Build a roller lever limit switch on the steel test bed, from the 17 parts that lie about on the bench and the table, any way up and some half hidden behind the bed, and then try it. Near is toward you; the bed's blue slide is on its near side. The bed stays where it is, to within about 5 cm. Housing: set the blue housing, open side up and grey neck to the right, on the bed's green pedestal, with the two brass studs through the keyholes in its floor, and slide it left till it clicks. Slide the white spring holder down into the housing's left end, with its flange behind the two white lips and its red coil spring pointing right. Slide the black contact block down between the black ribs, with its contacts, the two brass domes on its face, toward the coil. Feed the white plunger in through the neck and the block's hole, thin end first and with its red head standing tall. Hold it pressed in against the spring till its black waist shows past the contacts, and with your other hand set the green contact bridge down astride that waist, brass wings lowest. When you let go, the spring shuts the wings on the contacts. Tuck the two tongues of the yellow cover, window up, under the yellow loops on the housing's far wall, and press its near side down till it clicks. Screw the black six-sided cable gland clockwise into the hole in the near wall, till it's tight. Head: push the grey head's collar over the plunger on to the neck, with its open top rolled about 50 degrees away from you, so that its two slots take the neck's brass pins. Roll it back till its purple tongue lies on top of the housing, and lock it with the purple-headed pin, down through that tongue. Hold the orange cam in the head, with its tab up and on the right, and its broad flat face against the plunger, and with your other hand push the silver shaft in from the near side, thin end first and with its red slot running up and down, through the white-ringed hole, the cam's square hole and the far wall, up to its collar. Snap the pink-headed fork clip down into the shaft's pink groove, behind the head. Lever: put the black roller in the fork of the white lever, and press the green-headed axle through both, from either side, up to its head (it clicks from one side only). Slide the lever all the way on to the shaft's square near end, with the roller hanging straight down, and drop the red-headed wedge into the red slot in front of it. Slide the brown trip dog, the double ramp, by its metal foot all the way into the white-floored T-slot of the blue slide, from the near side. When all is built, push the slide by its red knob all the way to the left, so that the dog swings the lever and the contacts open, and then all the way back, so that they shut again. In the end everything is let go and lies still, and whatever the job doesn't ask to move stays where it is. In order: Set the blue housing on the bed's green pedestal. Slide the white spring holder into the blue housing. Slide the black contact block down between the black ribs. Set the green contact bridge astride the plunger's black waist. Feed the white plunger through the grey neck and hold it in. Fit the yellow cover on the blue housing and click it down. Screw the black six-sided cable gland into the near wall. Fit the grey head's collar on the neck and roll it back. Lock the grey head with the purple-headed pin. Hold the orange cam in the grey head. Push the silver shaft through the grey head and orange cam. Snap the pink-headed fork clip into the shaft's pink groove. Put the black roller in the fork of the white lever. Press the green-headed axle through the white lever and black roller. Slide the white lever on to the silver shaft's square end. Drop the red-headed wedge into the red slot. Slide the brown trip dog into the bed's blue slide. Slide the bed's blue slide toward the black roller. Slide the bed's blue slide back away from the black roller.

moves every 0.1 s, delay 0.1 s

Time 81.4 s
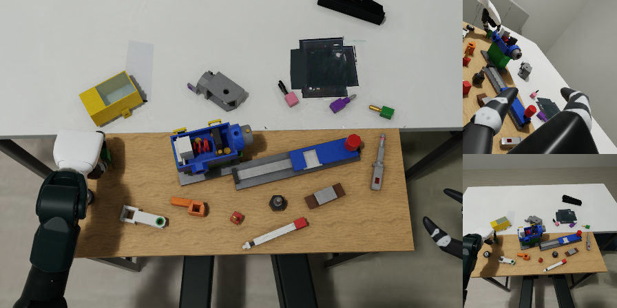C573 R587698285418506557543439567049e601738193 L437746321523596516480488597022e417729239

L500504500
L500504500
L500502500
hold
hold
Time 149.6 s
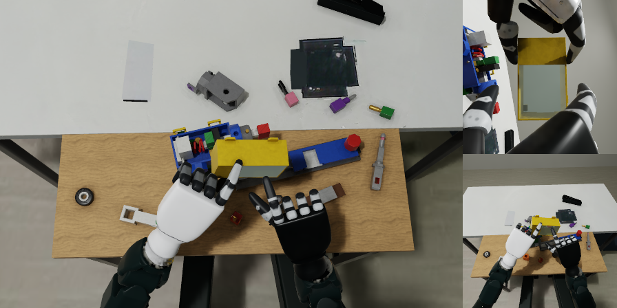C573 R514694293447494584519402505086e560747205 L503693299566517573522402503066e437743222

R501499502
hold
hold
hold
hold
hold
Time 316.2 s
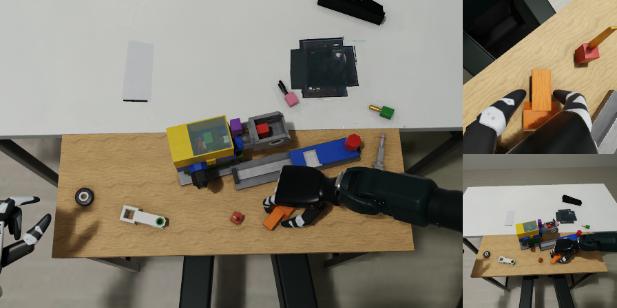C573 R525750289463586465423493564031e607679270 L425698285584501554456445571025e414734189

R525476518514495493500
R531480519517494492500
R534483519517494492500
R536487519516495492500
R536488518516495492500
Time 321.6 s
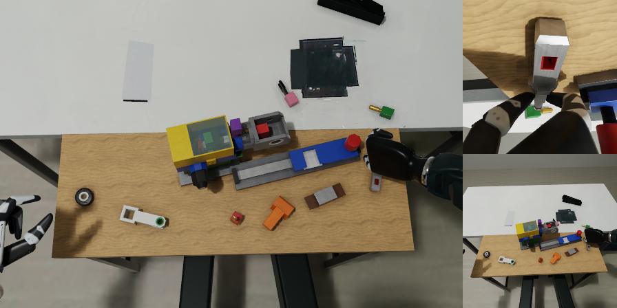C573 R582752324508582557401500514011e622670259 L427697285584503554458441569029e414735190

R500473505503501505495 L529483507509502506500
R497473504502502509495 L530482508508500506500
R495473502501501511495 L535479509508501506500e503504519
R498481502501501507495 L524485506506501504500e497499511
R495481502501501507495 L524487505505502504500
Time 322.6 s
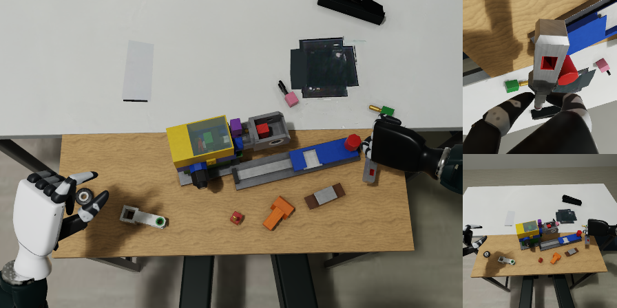C573 R574734325490581557404476517011e626664256 L452683291584507553473420554031e420739206

R479472501501501514495 L536481509507502507500
R489482501501501508495 L524485505505501504500
R488483500501501508495e504504496 L525485505505502503500
R482478501501502512495e503505496 L528485509505501505500
R479476499500502514495 L536481510507501505500
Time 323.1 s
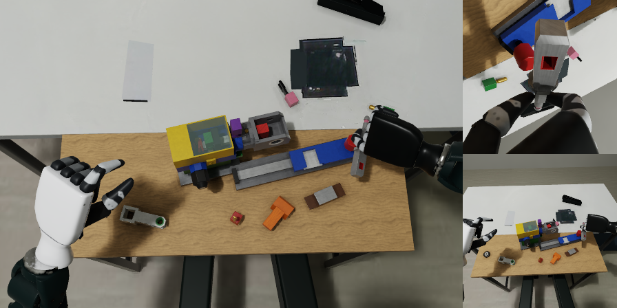C573 R565723326475577559412457518011e627664255 L465677295583511554481414547031e422739218

R488487499500501508495 L525485505506501503500
R487485500500501508495 L526486505505502503500
R481479500500501511495 L528486509505501505500
R476474500501501513495 L536481509507502505500
R483483500501500509495 L525485505505502503500
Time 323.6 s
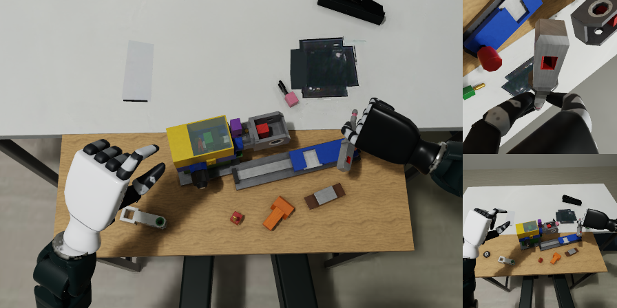C573 R557714326463572559421442522011e627666254 L478671299583513555489408538031e429738231

R483484500501500509495 L525486506505502503500
R478479500500501512495 L529487510506500505500
R473475500501501514495 L536484511506502506500
R472475499500501514495 L534487510506503505500
R471475499500501515495 L529489510506502505500
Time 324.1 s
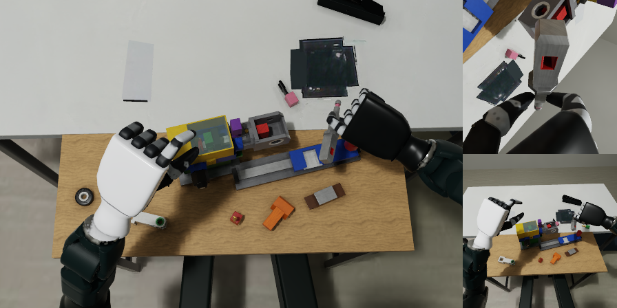C573 R546703327451563560435428522011e625668256 L491665302582514555497404529031e437735244

R473478498500501513495e493515506 L525492509505501504500
R472479498500501513495 L519495508503501503500
R472479498499501515495 L516497507503501502500
R473482498499500513495 L513499508
R472480498500500514495 L509500505
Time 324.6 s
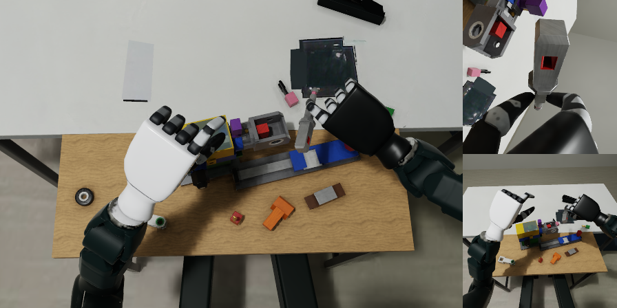C573 R535691327440551562453415523011e622673259 L500663306582516555503403523031e442732250

R470477498500501516495e483526509 L504500502e497498503
R473480497500500514495e483527508 L502499500e494497502
R472486496498500514495
R472485498498501515495
R474484498499500513495
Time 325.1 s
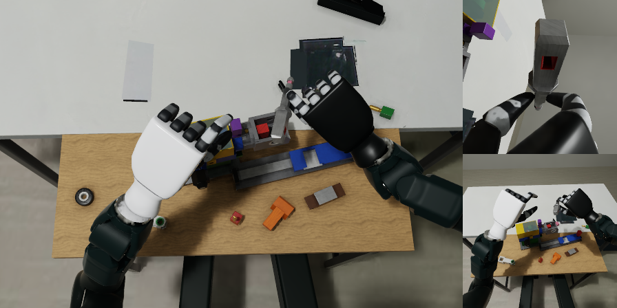C573 R523680327431534564477406524011e614683264 L502663307582516555503403523031e442732251

R475485497500499512495e476531505
R479485498500500512495e476534502
R482494497498500511495
R484501497497500508495
R490496499499501506495
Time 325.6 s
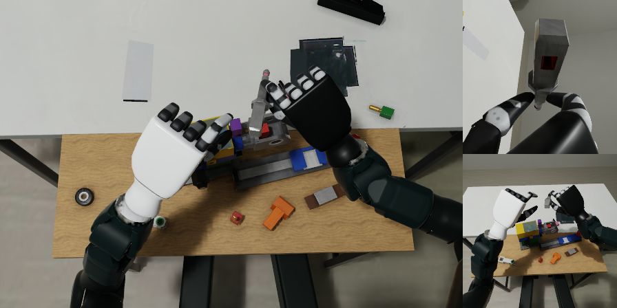C573 R514672327426520564494403524011e605694267 L502663307582516555503403523031e442731251

R492493500500501507495e482525497
R493492500501501507495e480530494
R491501499499500508495
R489506498497499507495
R492498499499500508495
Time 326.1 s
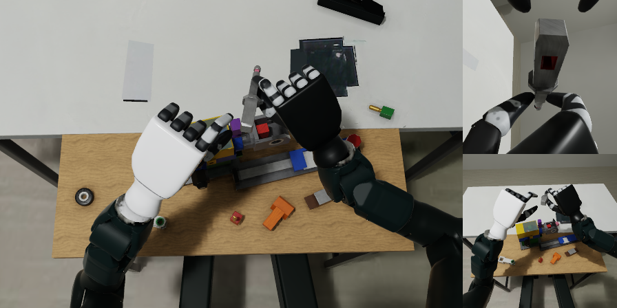C573 R510670327425512565506403525011e596704266 L502663307582516555503403523031e442731251

R495494499500501507495e479524493
R497496500500501504495e484520493
R496504499
R497507498
hold
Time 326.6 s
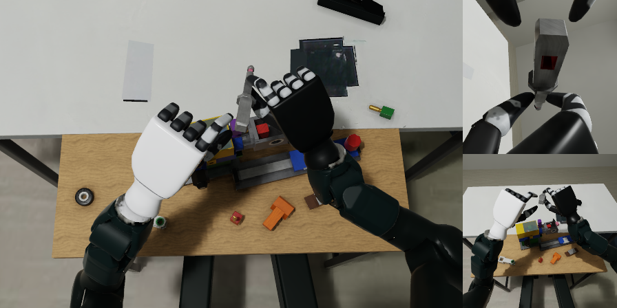C573 R508668327425507565513404525011e590710264 L502663307582516555503403523031e442731251

hold
hold
hold
L504504503
L508507506500499499500
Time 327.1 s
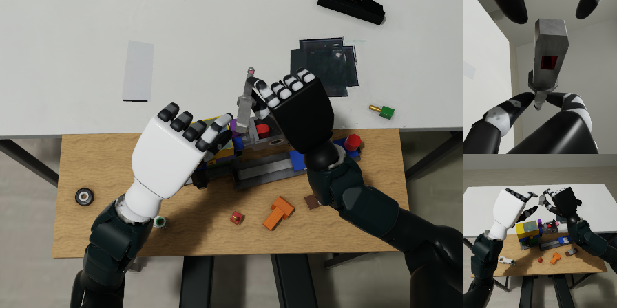C573 R508669327425507566513404526011e590711264 L502663307582515555503403523031e442732251

L509508506
L511506504
L509504504
L509502503
L508502503
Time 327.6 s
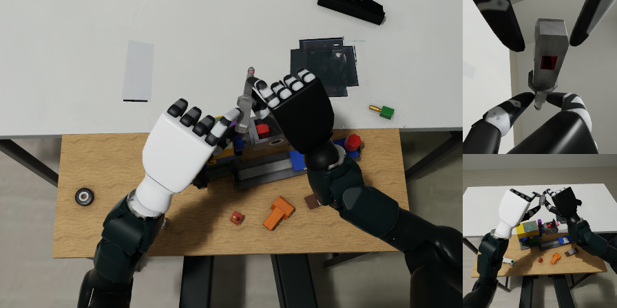C573 R508669327425507566513404526011e590711264 L505665310581515556502403523031e445732251

L507501503
L507501503
L505501502500500500466
L504500500500501500466
L502500499500501500488
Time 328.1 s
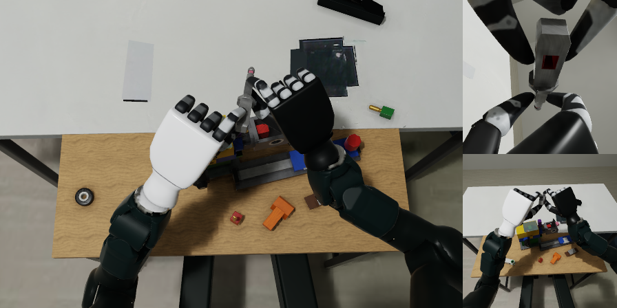C573 R508669327425507566513404525011e590711264 L508665311581515557502403523017e447732251

L502500499500501500488
L502500499500501500488
L502500499
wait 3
R499500500500500500523
R500500500500500500523
R500500500500500500511
hold
hold
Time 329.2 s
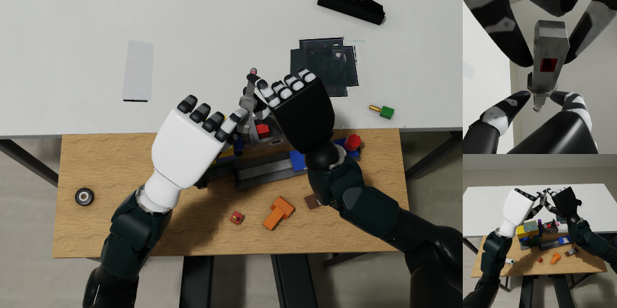C573 R508669327425507566513404525021e590711264 L508666311582515556503403523018e448732251

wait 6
L488505502499498501490
L477511504498496502490
R506499495 L467517507498494504490
R511499490500500499500e503515487 L464521507497494505490
R516499488e505518484 L463521506497494506490
R513511487496500495515 L464523504497495506490e460498482
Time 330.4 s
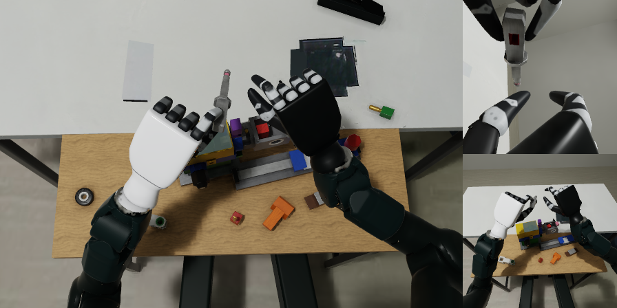C573 R511666325425506566513404523021e592712262 L497671314578520560505404526018e438733247

R508518486494498490515 L466525503497497507490e457496480
R512513487495500488509e517501490 L466528504497497508490
R511507493497501491500e508506491 L477521503497498506490
R507511490497500493500 L478522502496499505490
R504519488495499490500 L477526501496500506490e466490482
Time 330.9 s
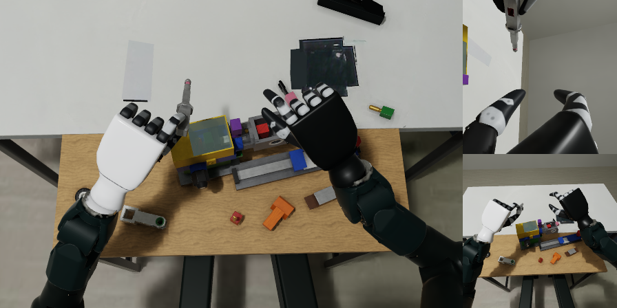C573 R515670319427521565499405530033e597714258 L484681315573530561512406531018e423731240

R506519486495499488500 L471530502495499507490e460486479
R507512492497500492500e506504493 L477525503496498506490
R506512492498500492500e503506492 L480525501496499506490
R503519489495500491500 L480529499495501506490
R502523485495499489500 L476532500494501506490e469483482
